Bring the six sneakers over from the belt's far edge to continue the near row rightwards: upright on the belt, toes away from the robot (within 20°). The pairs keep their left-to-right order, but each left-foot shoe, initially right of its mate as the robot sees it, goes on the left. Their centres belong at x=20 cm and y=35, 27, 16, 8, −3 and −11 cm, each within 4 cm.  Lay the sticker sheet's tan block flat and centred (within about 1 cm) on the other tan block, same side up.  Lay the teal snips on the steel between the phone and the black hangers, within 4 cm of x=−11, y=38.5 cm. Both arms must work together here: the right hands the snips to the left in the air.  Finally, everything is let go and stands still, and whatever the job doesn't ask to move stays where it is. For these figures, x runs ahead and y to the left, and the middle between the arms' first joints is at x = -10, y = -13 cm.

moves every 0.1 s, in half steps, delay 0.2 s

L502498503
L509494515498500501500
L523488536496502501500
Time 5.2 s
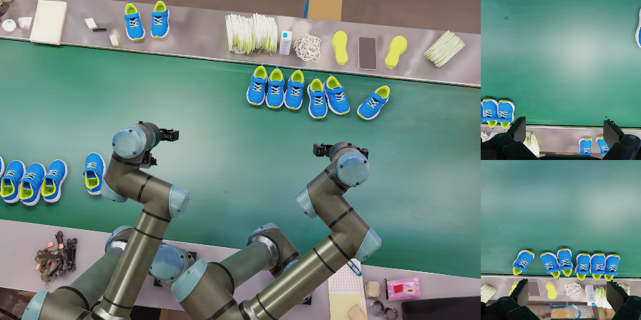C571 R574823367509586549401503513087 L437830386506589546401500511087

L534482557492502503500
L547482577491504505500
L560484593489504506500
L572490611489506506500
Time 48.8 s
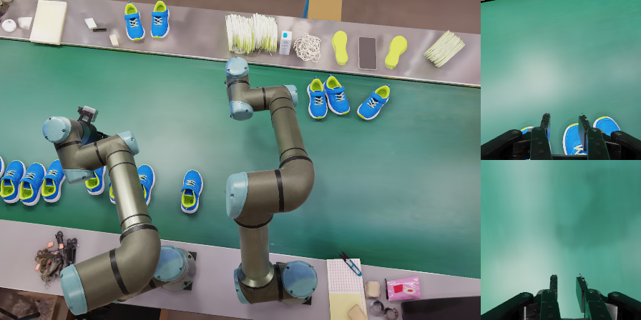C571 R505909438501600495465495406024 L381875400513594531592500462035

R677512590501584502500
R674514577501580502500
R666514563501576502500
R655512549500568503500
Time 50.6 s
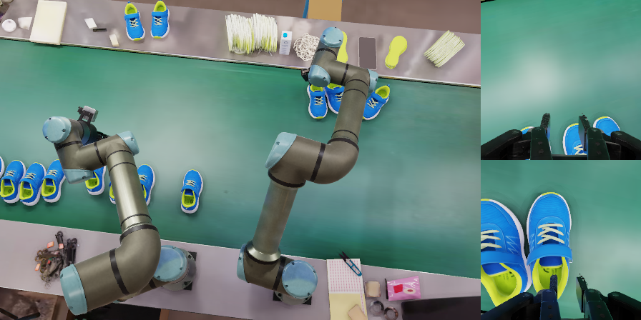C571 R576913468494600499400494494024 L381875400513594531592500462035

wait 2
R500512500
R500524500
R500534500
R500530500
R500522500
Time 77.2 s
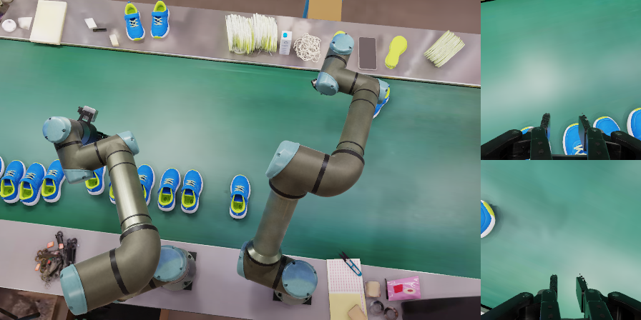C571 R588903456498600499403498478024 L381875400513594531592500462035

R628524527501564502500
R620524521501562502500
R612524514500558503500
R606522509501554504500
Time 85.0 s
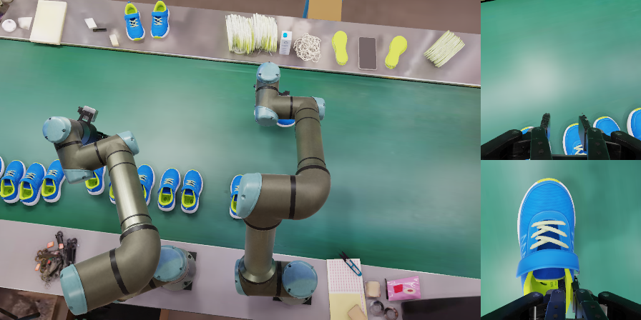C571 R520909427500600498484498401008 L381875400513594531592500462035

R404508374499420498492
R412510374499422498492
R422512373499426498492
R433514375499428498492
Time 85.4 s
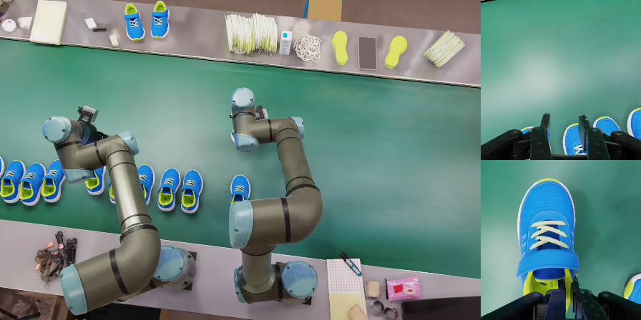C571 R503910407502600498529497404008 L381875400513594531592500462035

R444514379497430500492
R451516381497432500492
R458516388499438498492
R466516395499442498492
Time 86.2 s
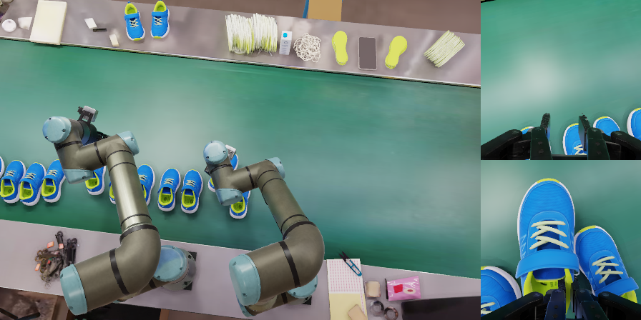C571 R485915366505600498590495457008 L381875400513594531592500462035

R491512443500470500492
R496510455499476498492
R497508467499482498492
R500504480499488498492
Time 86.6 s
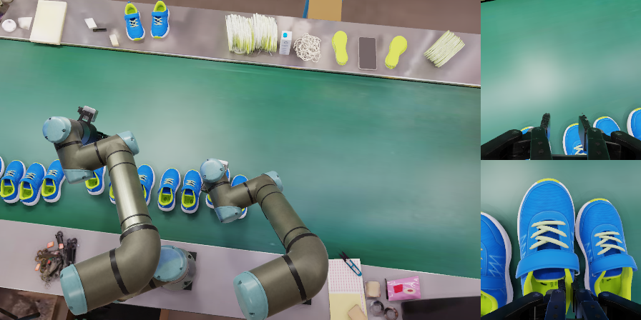C571 R482917353505600499598495480008 L381875400513594531592500462035

R500502490
hold
hold
hold
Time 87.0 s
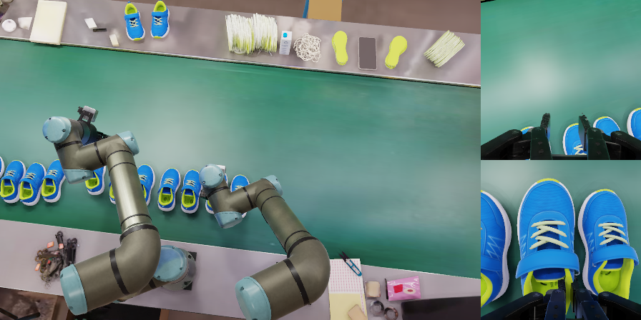C571 R482918350505600499599494485008 L381875400513594531592500462035

hold
R500514500
R500526500
R501534502
R503534500
R503524500
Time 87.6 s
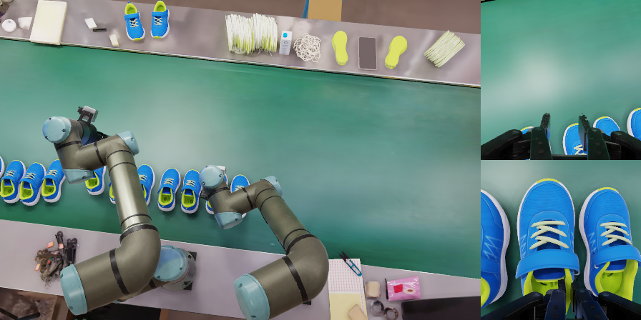C571 R482920350506600499599494485008 L381875400513594531592500462035

R502518499
R500512500
R500514500
R500512500
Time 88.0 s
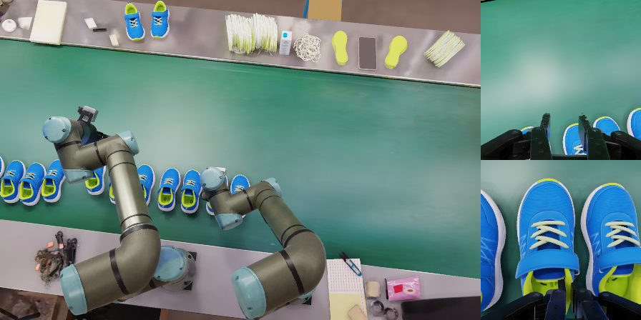C571 R482924350506600499599494485008 L381875400513594531592500462035

R500506500500502500516
R500504500500502500516
R500500500500500500516
R500500500500500500506
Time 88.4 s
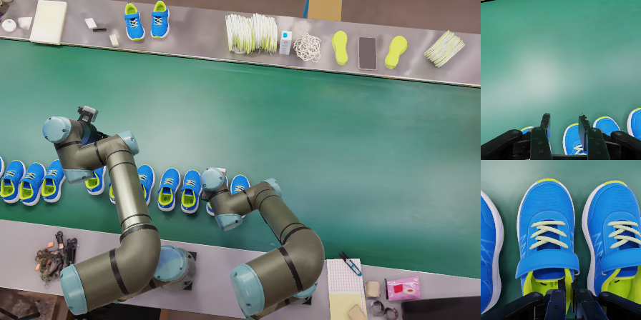C571 R482926350506600499599494484017 L381875400513594531592500462035

R500488500
R498476501
R497466502
R497466502
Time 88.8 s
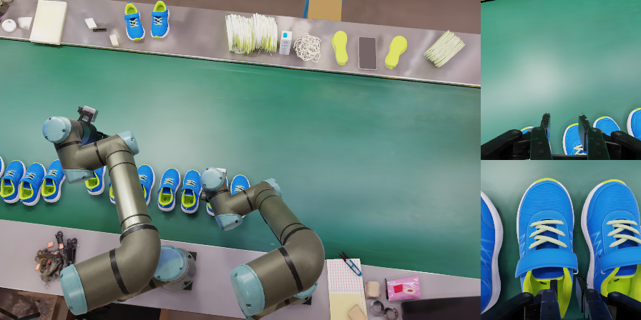C571 R482924350506600499599494484023 L381875400513594531592500462035

R498470501
R497470502501500502539
R497468502501500502539
R497464502501500502538
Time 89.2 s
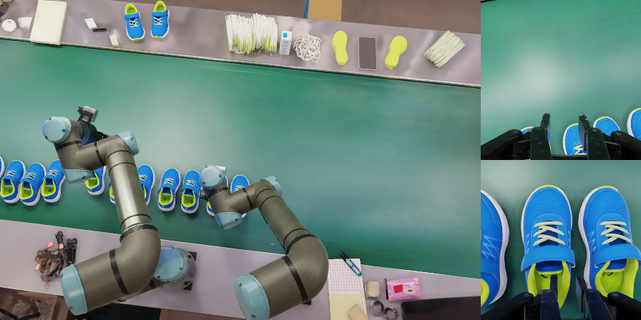C571 R482919350506600499599494484024 L381875400513594531592500462035

R497468502500500500525
R497482502500500500512
R497492502
hold
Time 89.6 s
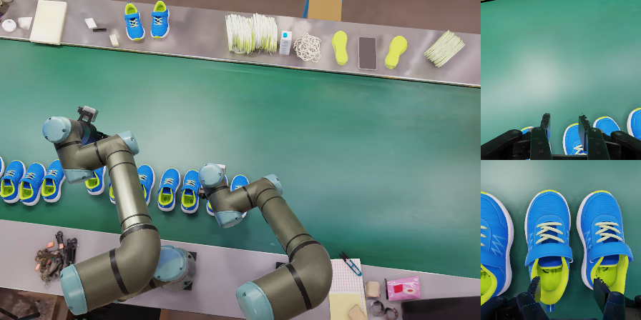C571 R482914350505600499599494484062 L381875400513594531592500462035

hold
R502498503
R511498507500502500500
R524498514500506500500
R538498523500510500500
R552498528500514500500
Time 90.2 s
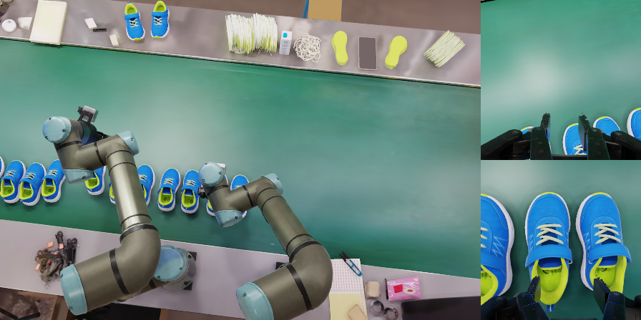C571 R483913351505600499598495483063 L381875400513594531592500462035

R566498532500518500500
R578498535500522500500
R589498537500524500500
R601498535500526500500
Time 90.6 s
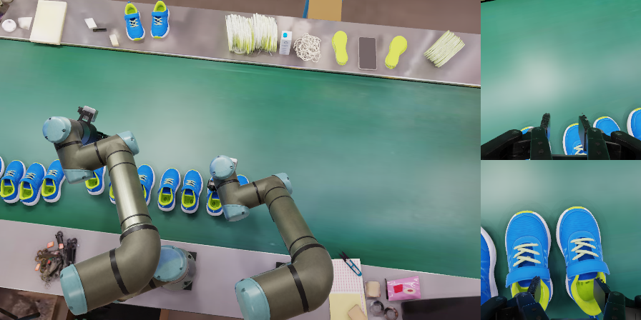C571 R494913357505600498596495473063 L381875400513594531592500462035

R614498533501530502500
R625498527501532502500
R633498521500536503500
R639500513498536501500
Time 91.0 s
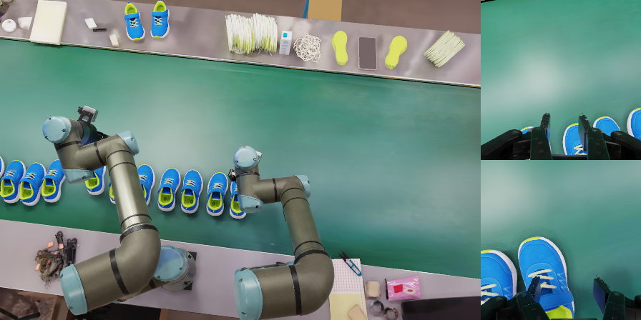C571 R514913363504600498589495456063 L381875400513594531592500462035

R646500502498540501500
R649500490500540500500
R654500476501544502500
R653500465501544502500
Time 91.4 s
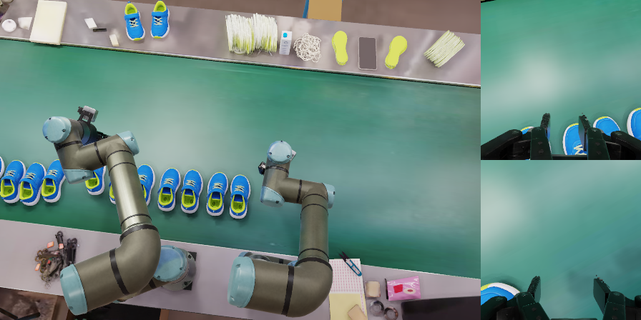C571 R540912364503600496576496435063 L381875400513594531592500462035

R653500452501546502500
R649502440500546500500
R643504427500548500500
R633504414501548502500
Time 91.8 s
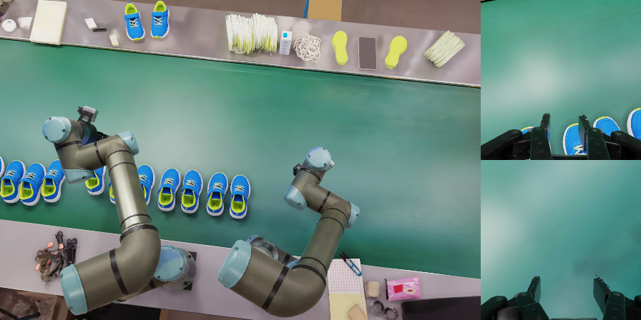C571 R568913356501600497555497416063 L381875400513594531592500462035

R623502401501548502500
R614504393503548500500
R601506386500548500500
R591506379502548499500
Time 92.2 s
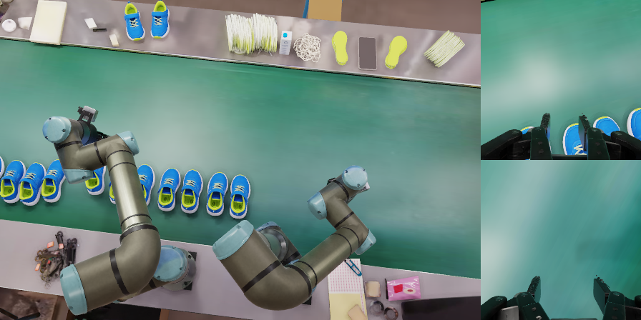C571 R589913342500600497530497405063 L381875400513594531592500462035

R577506374501548502500
R564506371503548500500
R549508371501548502500
R536508373502548499500
